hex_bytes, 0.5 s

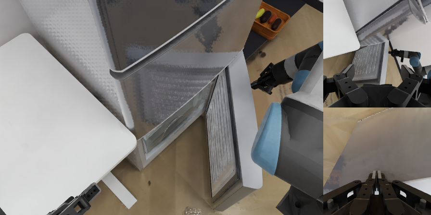R 345 864 542, -46 87 16, -31 1 -95, 2. L -147 539 92, 46 51 72, 63 -76 13, 85. Camera 757, 0 89 46, 100 0 0

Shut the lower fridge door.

6DE8AD8AA8C879692FFA5800800800800800800000
